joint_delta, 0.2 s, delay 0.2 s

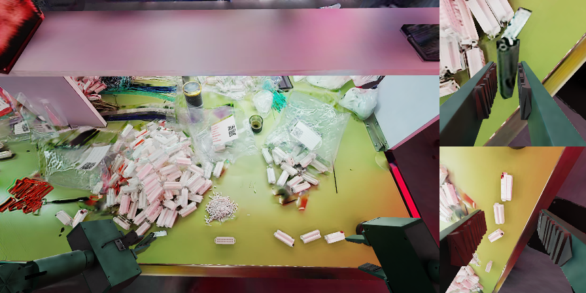R joints -90 97 93 -118 -2 105 82, 353 -226 125, 20 11 -97, -92 -31 -23, 55. L joints 3 53 72 -108 12 28 -119, 369 306 49, 25 -28 -93, -74 -67 0, 21. Camera 324 83 658, 50 2 -87, 2 -100 -2

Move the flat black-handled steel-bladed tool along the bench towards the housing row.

L523581474510418546475479
